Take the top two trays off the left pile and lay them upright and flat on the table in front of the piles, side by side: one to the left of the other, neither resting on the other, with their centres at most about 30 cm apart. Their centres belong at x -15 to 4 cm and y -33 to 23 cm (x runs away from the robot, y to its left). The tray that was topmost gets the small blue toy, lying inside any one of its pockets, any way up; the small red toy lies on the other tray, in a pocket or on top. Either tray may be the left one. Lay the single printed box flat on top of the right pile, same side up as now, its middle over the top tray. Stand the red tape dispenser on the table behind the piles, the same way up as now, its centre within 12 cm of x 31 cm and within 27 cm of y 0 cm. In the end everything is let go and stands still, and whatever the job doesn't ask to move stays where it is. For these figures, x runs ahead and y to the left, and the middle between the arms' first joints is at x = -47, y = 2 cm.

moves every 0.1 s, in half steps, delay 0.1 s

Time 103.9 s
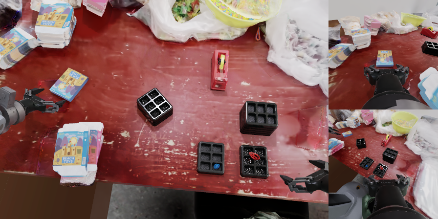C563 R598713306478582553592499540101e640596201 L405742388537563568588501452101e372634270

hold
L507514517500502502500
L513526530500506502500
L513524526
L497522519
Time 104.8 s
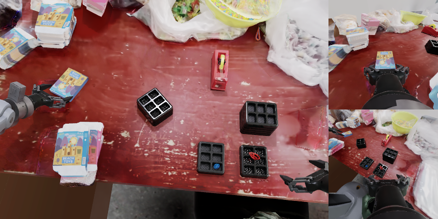C563 R598713306478582553592499540101e640596201 L409748396538563567586502449101e377640278

L501512506
L503512506
L503512506
L505510505
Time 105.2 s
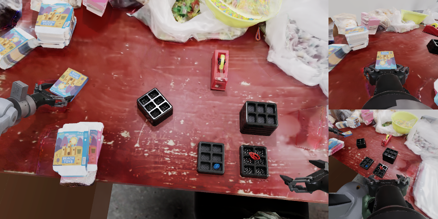C563 R598713306478582553592499540101e640596201 L410749398538563567586502449101e379641279

L501508504
L500506502500500498483
L500504498500500498483
L498504498500500500486
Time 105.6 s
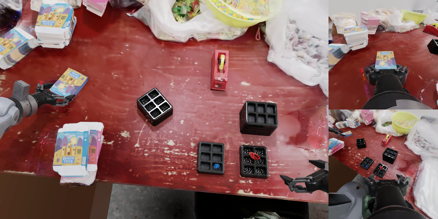C563 R598713306478582553592499540101e640596201 L411750399539563567586501449094e381643281

L499504496500500500494
L499504496498500500495
L499504496498500500495
L499504496498500500505
